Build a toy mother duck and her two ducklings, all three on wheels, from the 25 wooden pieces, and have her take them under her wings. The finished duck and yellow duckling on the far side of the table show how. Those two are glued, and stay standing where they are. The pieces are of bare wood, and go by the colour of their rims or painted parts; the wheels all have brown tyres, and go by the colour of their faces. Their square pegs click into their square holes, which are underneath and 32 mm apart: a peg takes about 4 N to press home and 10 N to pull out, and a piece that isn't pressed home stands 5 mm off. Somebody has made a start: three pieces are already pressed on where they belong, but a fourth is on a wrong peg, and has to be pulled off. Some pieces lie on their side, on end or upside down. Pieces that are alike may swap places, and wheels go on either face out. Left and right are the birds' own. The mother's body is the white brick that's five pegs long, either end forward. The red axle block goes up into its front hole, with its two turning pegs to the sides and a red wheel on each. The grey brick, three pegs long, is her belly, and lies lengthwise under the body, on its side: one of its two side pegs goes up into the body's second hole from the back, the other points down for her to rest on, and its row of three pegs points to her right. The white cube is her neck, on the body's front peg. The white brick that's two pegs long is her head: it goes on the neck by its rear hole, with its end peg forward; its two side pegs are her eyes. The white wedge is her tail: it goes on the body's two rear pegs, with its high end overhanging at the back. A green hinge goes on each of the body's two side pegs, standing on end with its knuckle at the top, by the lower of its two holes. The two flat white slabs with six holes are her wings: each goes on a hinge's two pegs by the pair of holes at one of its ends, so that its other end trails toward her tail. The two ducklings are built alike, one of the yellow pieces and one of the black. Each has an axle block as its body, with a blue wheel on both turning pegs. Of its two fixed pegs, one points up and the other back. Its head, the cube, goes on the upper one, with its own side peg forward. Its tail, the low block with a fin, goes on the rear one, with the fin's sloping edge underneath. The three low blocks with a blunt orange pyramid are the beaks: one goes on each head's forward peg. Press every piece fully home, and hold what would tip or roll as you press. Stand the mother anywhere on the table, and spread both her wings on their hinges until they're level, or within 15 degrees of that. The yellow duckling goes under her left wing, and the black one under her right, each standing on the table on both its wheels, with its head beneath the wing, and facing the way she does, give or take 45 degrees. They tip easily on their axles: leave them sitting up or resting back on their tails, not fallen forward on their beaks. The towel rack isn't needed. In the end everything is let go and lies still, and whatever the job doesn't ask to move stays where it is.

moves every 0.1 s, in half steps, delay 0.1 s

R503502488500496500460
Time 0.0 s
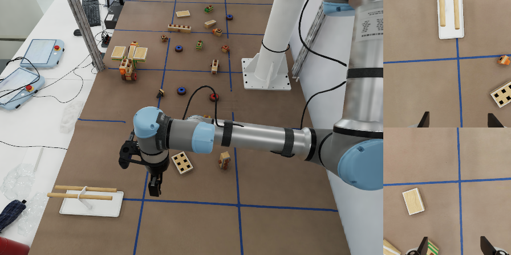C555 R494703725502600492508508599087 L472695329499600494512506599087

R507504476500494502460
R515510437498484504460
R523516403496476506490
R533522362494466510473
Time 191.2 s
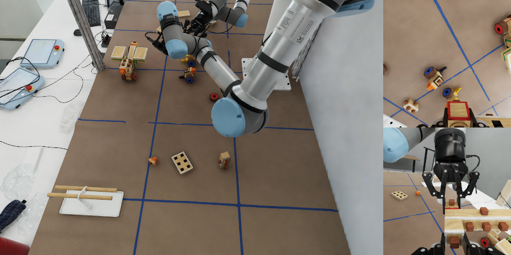C555 R491691515440541431420476555031 L480690502504587549420474554032

R502498500500500500514
R504498502500500500510
R506496506
R519490521
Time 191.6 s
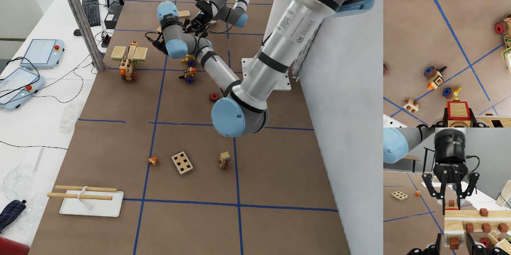C555 R491690515440541431420476555045 L480691502504587549420474554032

R530482533
R551482554496510490500
R570482571491522478500
R580504572480546459500
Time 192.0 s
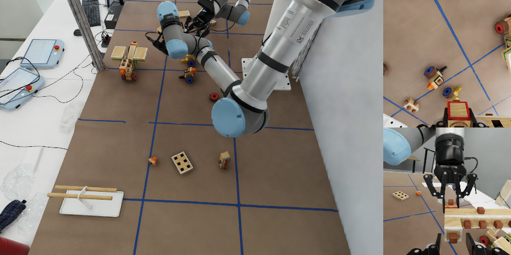C555 R495688520440541432421478557045 L480690502504587549420474554032

R583522570473564443500
R581542558467578432500
R577556550464588426500
R574564542462592422500 L506508496498508500490
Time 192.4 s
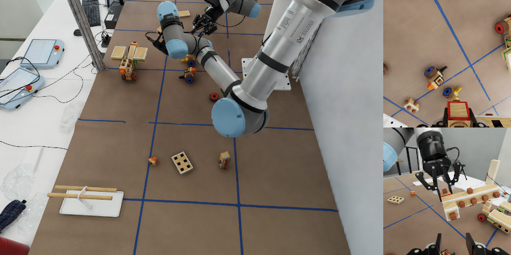C555 R504691527435548442433499574045 L480690502504587549420474554032

R570570539462594420500 L516514491496516500490
R570572537460596420500 L541534478492540500490
R570572535460596420500 L566552467488560499490
R570572533460596420500 L596574453484586499490
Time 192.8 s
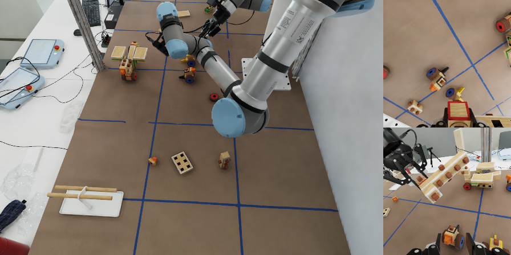C555 R512699532434563459471529591045 L482692500507588547424475560032

R570572533460596420500 L617588444482604499490
R572572531462596418500 L631600436480616499490
R572572531462596418500 L639606431478624499490
R570572531462596418500 L645610427478630499490
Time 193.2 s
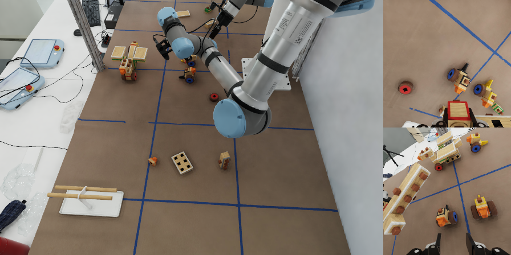C555 R521708535445578471520546586045 L494702494523591533453481586032

R568570531462596418500 L647610425478632499490
R570570531462596418500 L645612425476632497490
R569570529462596418500 L643612425476632497490
R570576531462596416500 L629608434478618497490
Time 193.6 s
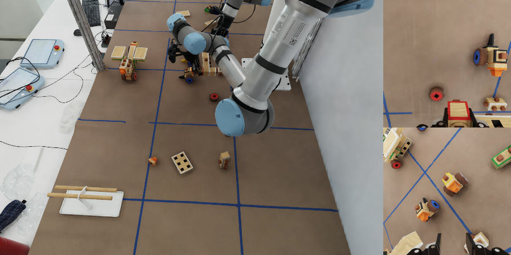C555 R529716538464590475566544561045 L511716485534594508505490599032

R569578529462596416500 L615604440482606499490
R567584523464594418500 L586590456486580499490
R563590519464590422500 L563578469490556498490
R548584508473570439500 L539560480494534498490
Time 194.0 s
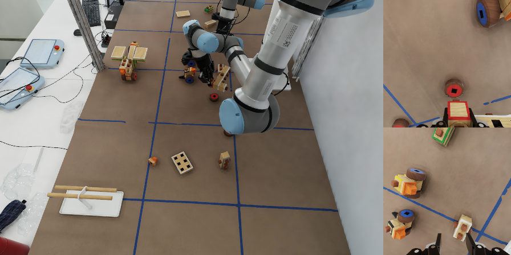C555 R538725541485594470595522523045 L525728478533593485547497588032

R534578500482550455500 L521546489496520498490
R520560497489530473500 L512530493498510500490
R510546496495518484500 L506520498
R504530498498510492500 L504512500
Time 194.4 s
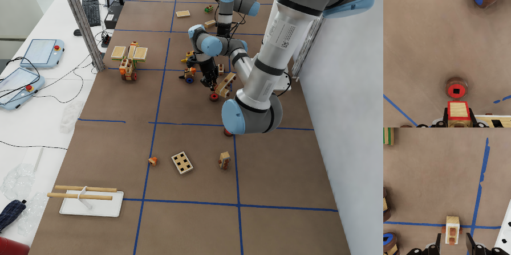C555 R543734542497593463600502498045 L528734476531593479557499582032

R500518500 L504508500
R500510498 L504504500
R500506500 L504504500
L502502500
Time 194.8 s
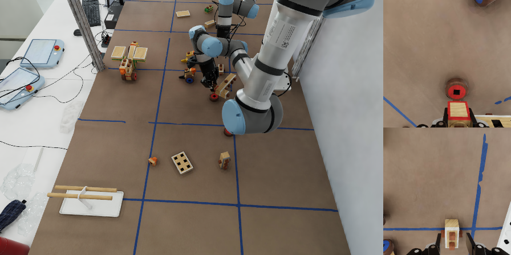C555 R543737541498593462600500495045 L528735476531593479557499582032

L502502502
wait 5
L500504500500504500490
L502512500500506498490
L502520500502512498490
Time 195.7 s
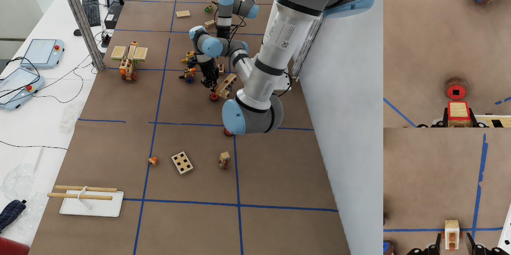C555 R543738541498593462600499494045 L528735476531593479558499582032

L504526500502514498490
L504528500502514498490
L504526500502514498490
L504522500502512498490
